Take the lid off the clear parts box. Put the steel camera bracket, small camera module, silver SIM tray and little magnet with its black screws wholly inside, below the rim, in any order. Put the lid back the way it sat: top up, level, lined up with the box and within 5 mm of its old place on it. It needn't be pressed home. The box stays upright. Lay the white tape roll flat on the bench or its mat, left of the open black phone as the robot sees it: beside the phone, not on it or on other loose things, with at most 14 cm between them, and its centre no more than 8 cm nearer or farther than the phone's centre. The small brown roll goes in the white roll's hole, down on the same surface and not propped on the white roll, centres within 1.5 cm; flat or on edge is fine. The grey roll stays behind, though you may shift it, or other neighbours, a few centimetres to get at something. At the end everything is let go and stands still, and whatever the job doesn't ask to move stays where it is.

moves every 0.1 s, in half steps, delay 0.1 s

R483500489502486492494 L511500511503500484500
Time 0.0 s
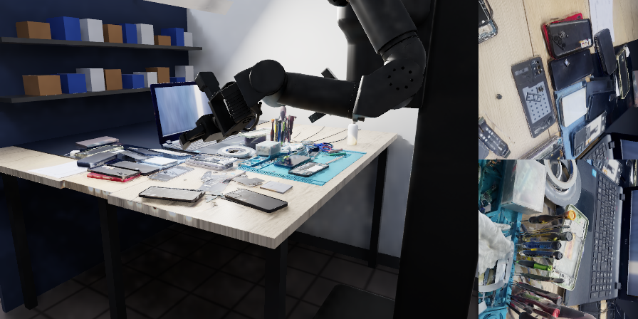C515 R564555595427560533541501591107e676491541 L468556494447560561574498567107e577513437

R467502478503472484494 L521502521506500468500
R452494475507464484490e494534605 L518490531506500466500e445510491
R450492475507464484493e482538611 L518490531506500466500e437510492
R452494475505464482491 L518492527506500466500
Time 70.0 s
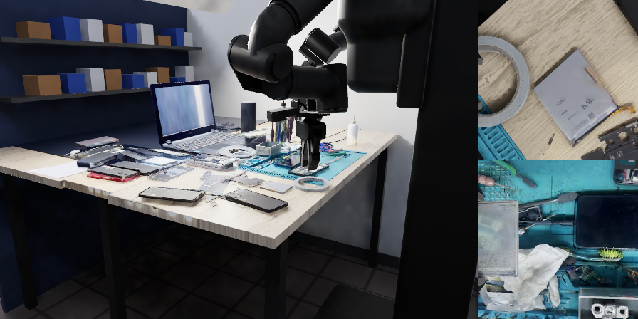C515 R565561602500600500416500555064e624467633 L547574503500600500472500596031e509499440

L463498546502508502505
L461500552502510500505e468484536
L448496567504512504500e464480542
L459494548504510504500
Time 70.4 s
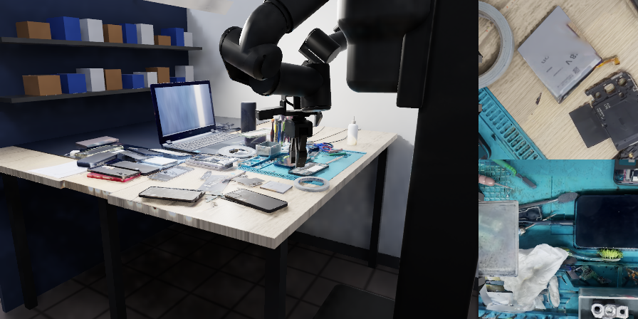C515 R565561602500600500416500555064e624467633 L540574513500600500479500598035e505497446

L461496546504508504500
L459500550502510502500
L450498565502512502500
L463496546502508502500e478482533
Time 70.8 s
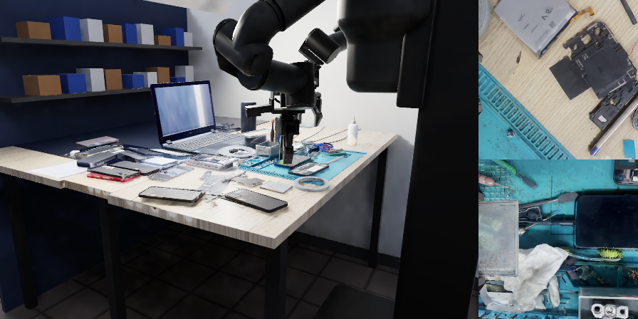C515 R565561602500600500416500555064e624467633 L532574522499600501486499599036e501494451

L463496548504508504500e478480533
L459498552502512502500
L450496563502512502500
L463496546502508502500
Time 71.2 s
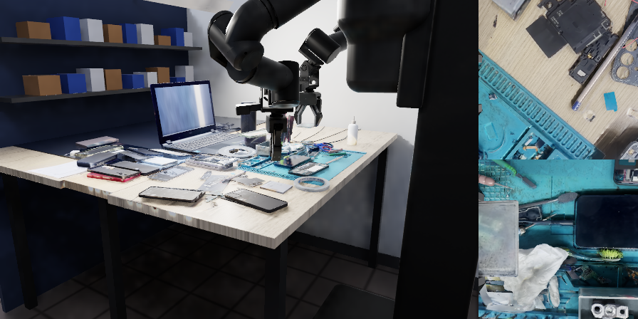C515 R565561602500600500416500555064e624467633 L525574532499600502494498600036e497491458

L465496546502508502506
L463498552502512502506
L450496565504512504500
L466496544502508502500
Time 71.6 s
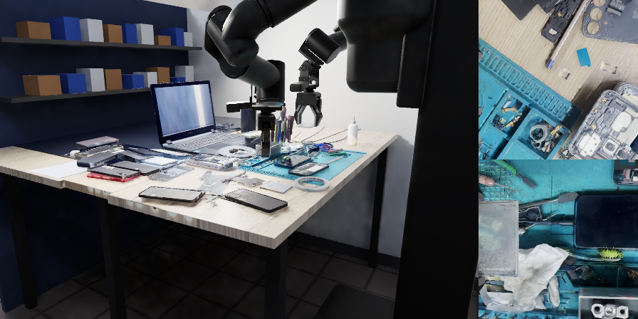C515 R565561602500600500416500555064e624467633 L518574542498600503502497600041e495489465

L464496544502508502500
L463500552502510500500
L450496565502512502500
L467496546502508502500
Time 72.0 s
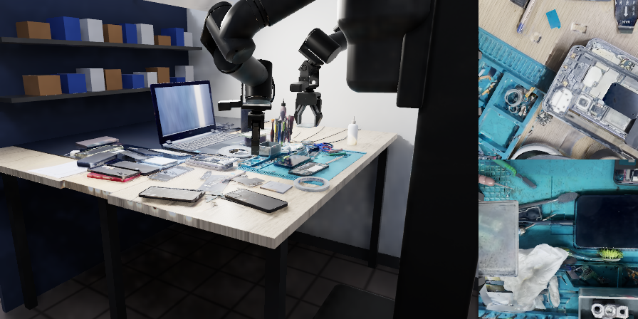C515 R565561602500600500416500555064e624467633 L510574551498600504509496600041e494487472

L465496546502508502500
L463502550502512500500
L452498563502512502500
L466498544502508502500
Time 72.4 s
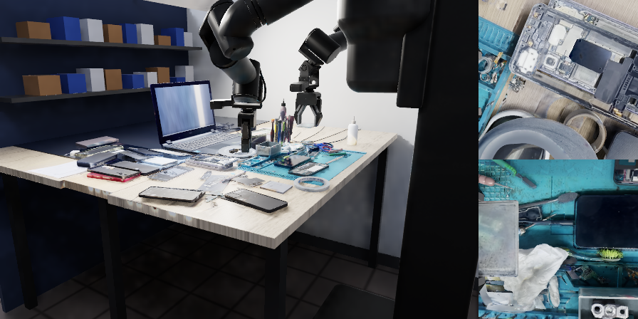C515 R565561602500600500416500555064e624467633 L503575561498600505517495598041e494484480

L474502538502506502500
L476508533502506500500
L480506529502506500500
L483506523
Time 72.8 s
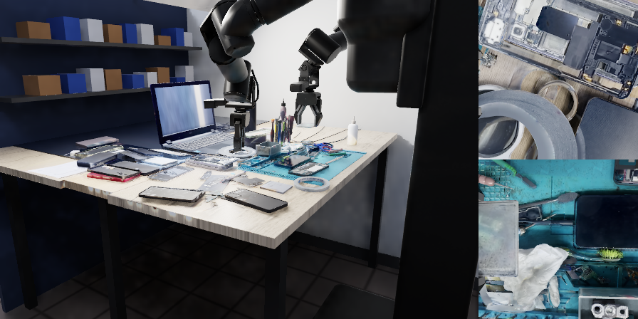C515 R565561602500600500416500555064e624467633 L497575568497600506522494597041e495483487

L485510521500504500500
L487510519e515510521
L491508515500504500500e513510515
L497508512
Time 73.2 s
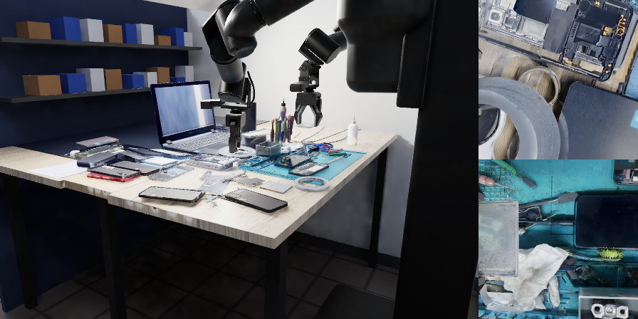C515 R565561602500600500416500555064e624467633 L494577572497600507525494597041e497483492

L497508510
L497506510500502500500
L497506510
L497506510502504500500
